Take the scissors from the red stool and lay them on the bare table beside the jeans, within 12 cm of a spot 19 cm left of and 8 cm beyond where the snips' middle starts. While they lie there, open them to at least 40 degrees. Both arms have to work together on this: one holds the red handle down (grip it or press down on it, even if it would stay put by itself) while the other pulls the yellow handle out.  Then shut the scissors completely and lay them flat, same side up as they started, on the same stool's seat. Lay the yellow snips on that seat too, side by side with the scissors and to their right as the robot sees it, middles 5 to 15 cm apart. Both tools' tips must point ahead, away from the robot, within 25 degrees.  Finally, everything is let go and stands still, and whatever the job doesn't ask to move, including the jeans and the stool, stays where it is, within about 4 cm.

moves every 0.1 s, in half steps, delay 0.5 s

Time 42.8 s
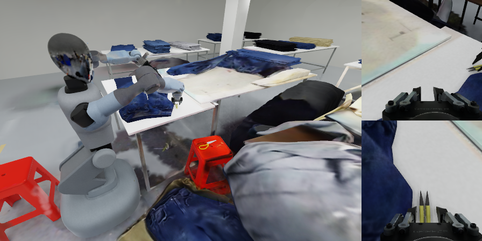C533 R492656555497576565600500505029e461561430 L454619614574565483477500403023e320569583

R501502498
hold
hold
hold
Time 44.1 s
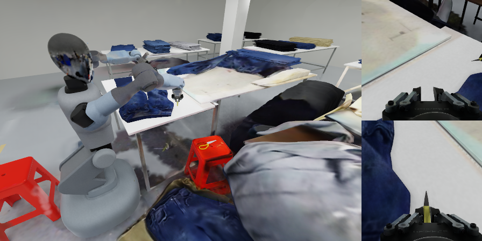C533 R495647550500576565600500500012e460556424 L454619614574565483477500403023e320569583

R543498451500516500490e490486473
R544498449500516500490
R544500449500518500490
R543502451500518500490
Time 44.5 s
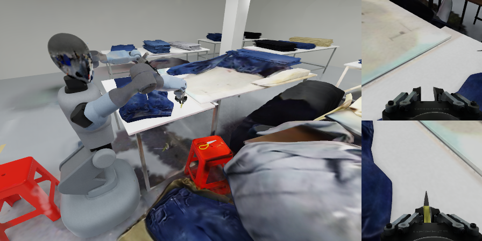C533 R505646539508576564599500487012e460555415 L454619614574565483477500403023e320569583

R539500454502516501490
R543504451500518500490
R545510452500518500490e495494485
R542516457500518500490e496496491
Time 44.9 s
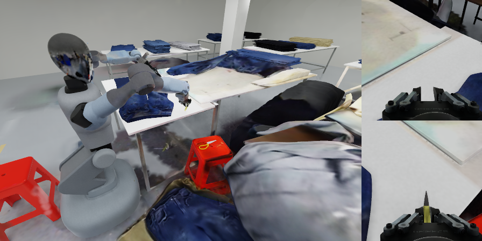C533 R514647528516576562597500475012e459553409 L454619614574565483477500403023e320569583

R547518456501518498490
R544524461501518498490
R544534461500518500490
R542538469502518501490
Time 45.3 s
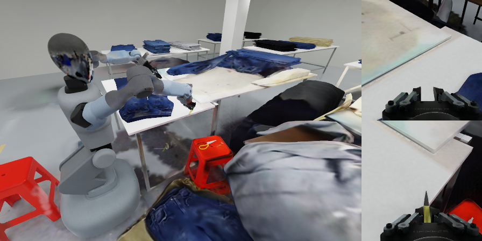C533 R524648517524576560593500462012e459554403 L454619614574565483477500403023e320569583

R547538468500520500490
R542544472500518500490
R542544476500516500490
R539552477500516500490
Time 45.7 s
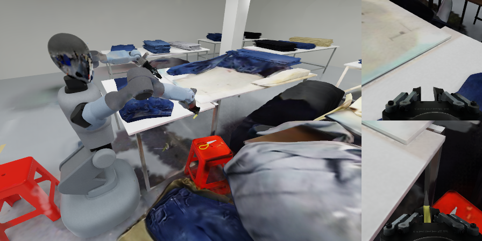C533 R533654508533576556587500450012e460556401 L454619614574565483477500403023e320569583

R541552482501518498490
R533556487500516500490
R533554492500514500490
R536554491501516498490
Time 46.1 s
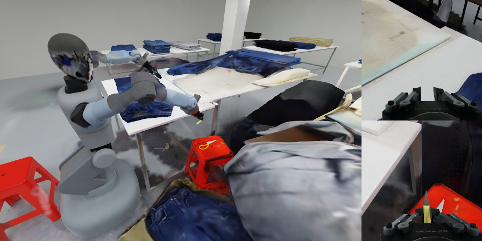C533 R542663501539576551579500439012e462560402 L454619614574565483477500403023e320569583

R536554491503516499490
R534556490502514501490
R537554489500516500490
R537554492500516500490
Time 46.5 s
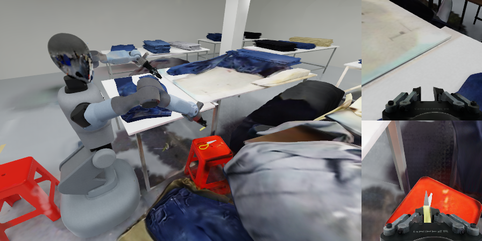C533 R549675496545577546571500430012e466567405 L454619614574565483477500403023e320569583

R535554493501514498490e513554517
R538554487501516498490e512558514
R535556488500516500490
R537554492501514498490
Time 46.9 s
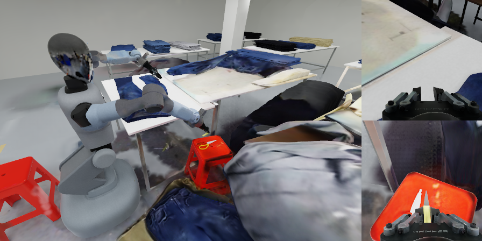C533 R556687493550576541563500422012e469576409 L454619614574565483477500403023e320569583

R535554495501514498490
R529558490500512500490
R524558495501510498490
R518556497503508499490
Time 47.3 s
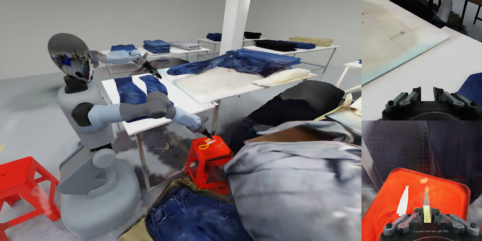C533 R563700490554577534554500416012e472587413 L454619614574565483477500403023e320569583

R512556500
R511540502
R508530502
R506516506
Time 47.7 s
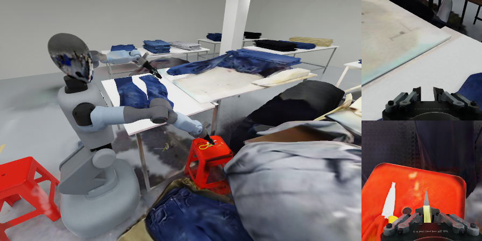C533 R568713488557577529546500411012e472598419 L454619614574565483477500403023e320569583

R503510507
R503500507501502498520
R500496507501500498520
R498498508502500501517
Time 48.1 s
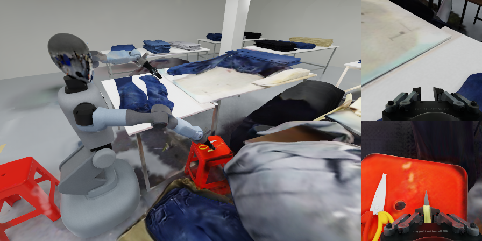C533 R570724487558577528544500410012e472607423 L454619614574565483477500403023e320569583

R499498506502500501505
R501496505
R501496505
R501496505
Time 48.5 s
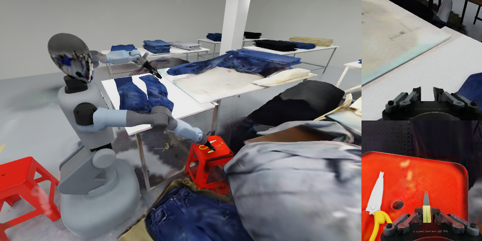C533 R571726487558576528544500410020e471610424 L454619614574565483477500403023e320569583

R501480503
R497464501
R497450498
R492448498
R493470500
R496492500
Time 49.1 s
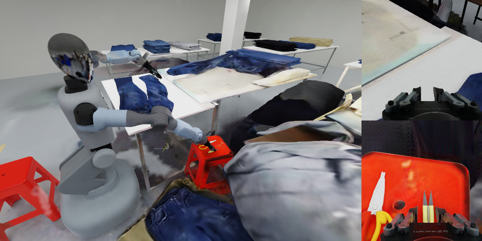C533 R570725488558576528544500410031e471608424 L454619614574565483477500403023e320569583

R494506499
R497504498
R498504496
R497504498
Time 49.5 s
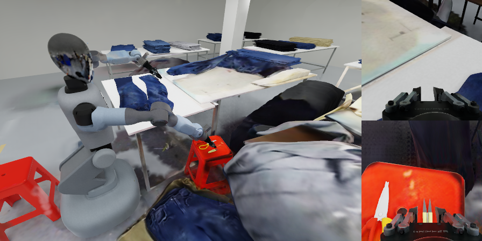C533 R570716487559576529543501410031e472602421 L454619614574565483477500403023e320569583

R497502498
hold
hold
hold
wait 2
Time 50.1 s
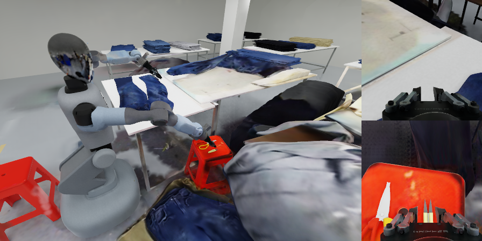C533 R570716488558576529544500410031e472601420 L454619614574565483477500403023e320569583

hold
R481482493501498498500
R463464487502496497500
R446452484502492497509
R434450486502490497509
R429448486504492498512
R429448486503492499507
R431446487502492497509
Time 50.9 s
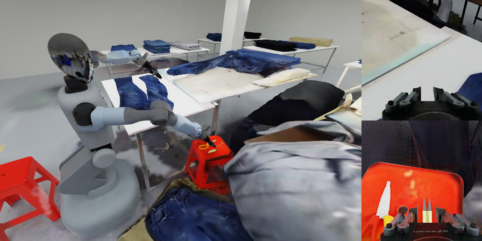C533 R568713486559575529544500410031e472598417 L454619614574565483477500403023e320569583

R434444486502492497506e478462427
R431448487504490498509e478470424
R435444487505492499507
R441452490504494498508
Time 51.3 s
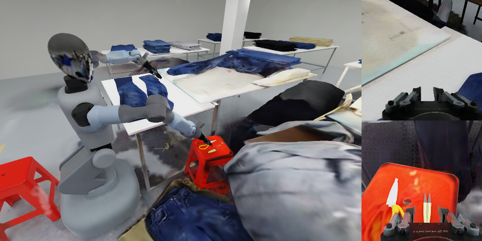C533 R557702481560573533549500413043e471585404 L454619614574565483477500403023e320569583

R450460491502494497505
R470480496
R490494501
hold
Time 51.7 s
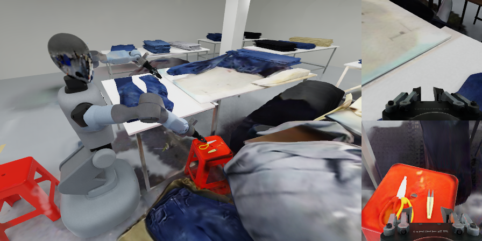C533 R544690477560570537553499415053e467577391 L454619614574565483477500403023e320569583

hold
hold
hold
hold
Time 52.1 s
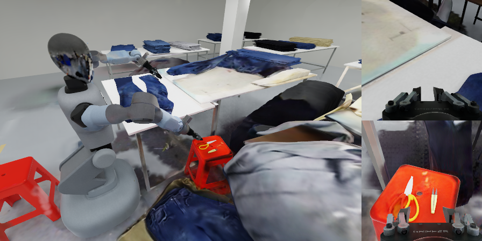C533 R537684475560569540556499417059e463573383 L454619614574565483477500403023e320569583

hold
hold
hold
hold
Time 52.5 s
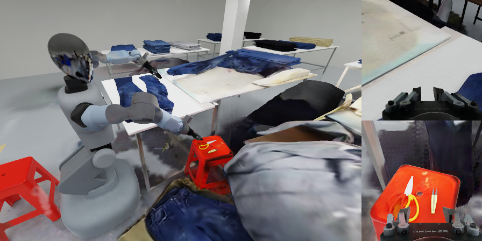C533 R537684475560569540556499417059e463573383 L454619614574565483477500403023e320569583

hold
hold
hold
hold
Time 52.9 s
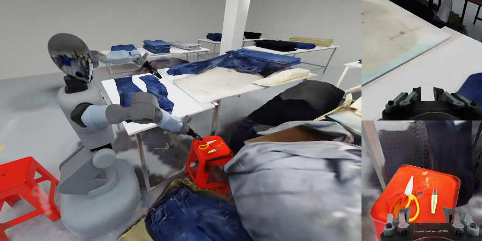C533 R537684475560569540556499417059e463573383 L454619614574565483477500403023e320569583

done
